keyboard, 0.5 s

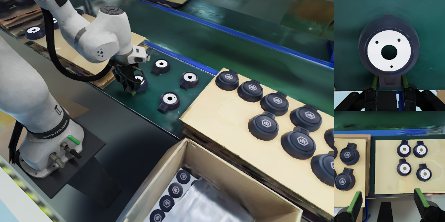R 638 235 35, 29 87 40, 83 -2 -55, 91. L -155 590 544, 0 100 0, 83 0 -57, 42. Camera 626, 2 81 59, 100 -2 0

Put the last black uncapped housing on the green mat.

L> f12 x40
